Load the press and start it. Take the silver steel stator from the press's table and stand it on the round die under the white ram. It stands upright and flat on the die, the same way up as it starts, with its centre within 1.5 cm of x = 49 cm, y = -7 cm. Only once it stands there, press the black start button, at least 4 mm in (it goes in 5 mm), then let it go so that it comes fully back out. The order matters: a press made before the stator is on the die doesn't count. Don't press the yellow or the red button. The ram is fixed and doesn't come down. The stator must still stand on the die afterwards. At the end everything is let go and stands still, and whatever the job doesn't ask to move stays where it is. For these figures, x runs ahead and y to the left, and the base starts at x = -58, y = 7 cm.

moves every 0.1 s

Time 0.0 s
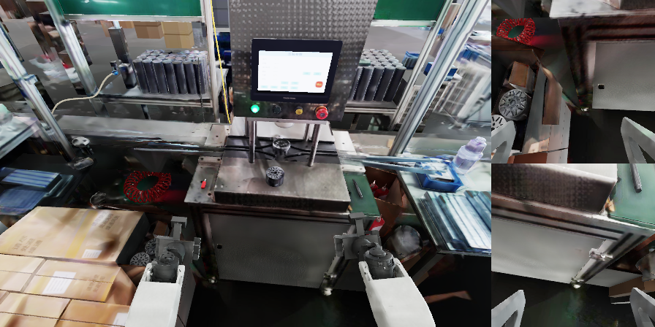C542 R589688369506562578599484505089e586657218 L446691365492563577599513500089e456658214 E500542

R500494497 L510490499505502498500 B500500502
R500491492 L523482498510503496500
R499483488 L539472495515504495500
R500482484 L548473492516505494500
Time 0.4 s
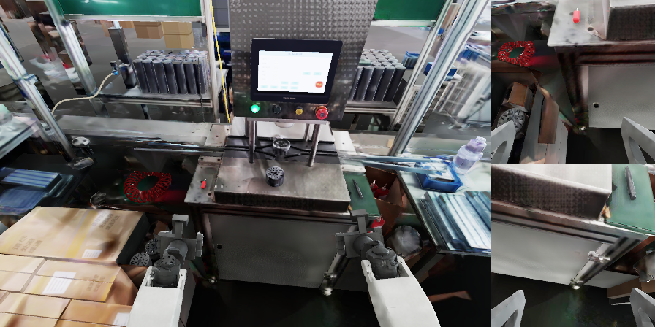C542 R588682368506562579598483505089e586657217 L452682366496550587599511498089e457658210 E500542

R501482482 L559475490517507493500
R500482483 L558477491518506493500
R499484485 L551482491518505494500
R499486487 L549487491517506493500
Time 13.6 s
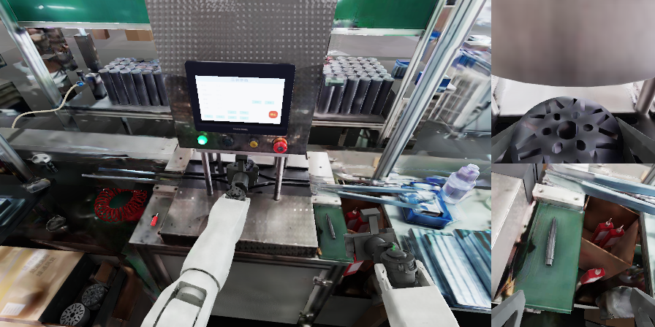C542 R590666355508562578598483503089e585652206 L501664435515512598599500485075e474630278 E500542

L498510503
L493511503
L495510501
L497510499
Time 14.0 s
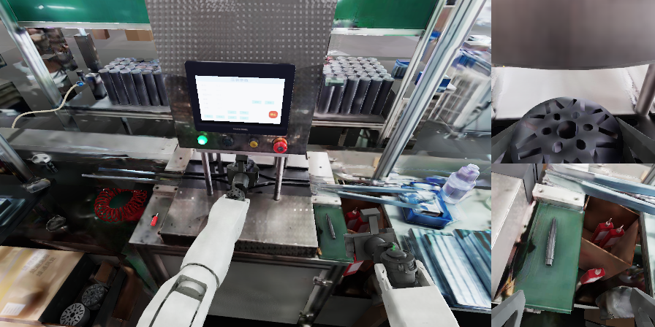C542 R590666355508562578598483503089e585652206 L501665436515510598599500485075e473628280 E500542

L498510498498500500515
L497510498498500500516
L497510498498499500515
L496519496495499501500
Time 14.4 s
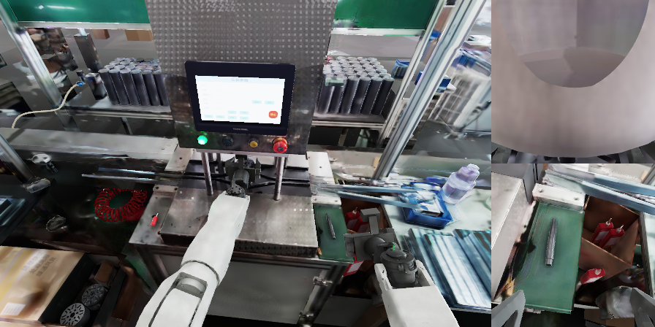C542 R590666355508562578598483503089e585652206 L501660438515506599599500485089e473628281 E500542

L498521494495500501500
L497519494496500501500
L497513495
L498505498
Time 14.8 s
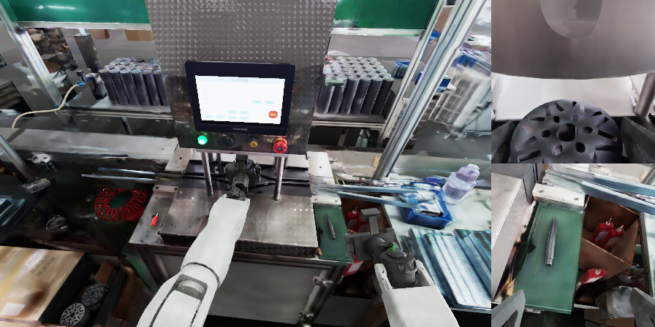C542 R590666355508562578598483503089e585652206 L501665437515509598599500485089e473628280 E500542

hold
hold
hold
L498498487
L496497474
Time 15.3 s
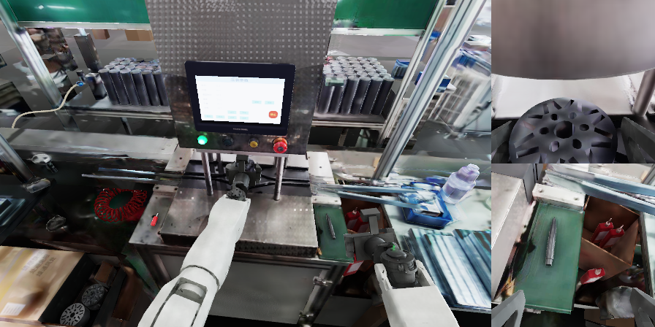C542 R590666355508562578598483503089e585652206 L502662434515509598599499485089e472631277 E500542

L492498453500499500500
L486505440
L483499430499498501460e469540428
L484491428500498500460e468535427
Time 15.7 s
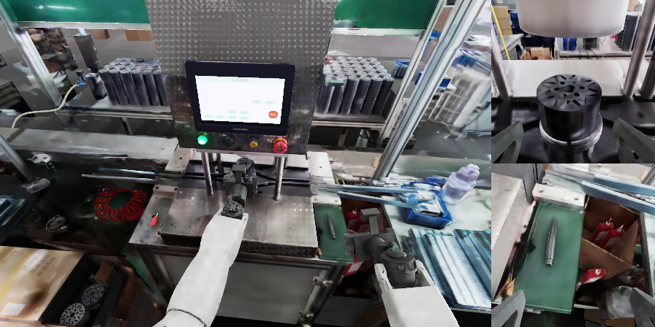C542 R590666355508562578598483503089e585652206 L498662418514510599599500486066e466643259 E500542

L488487444500499500460e476524444
L485475446500499500460e476520446
L482464448500498500461
L482453458501498500476
